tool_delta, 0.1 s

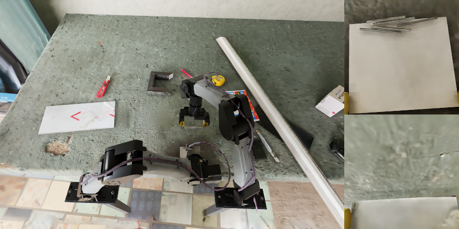R 122 793 444, 3 96 -27, 100 -5 -6, 90. L 97 822 265, 5 82 58, 100 0 -9, 90. Camera 835, 2 84 53, 100 -2 0

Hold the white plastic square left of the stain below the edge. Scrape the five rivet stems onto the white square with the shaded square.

R443492500502463495485 L496500502500498501485
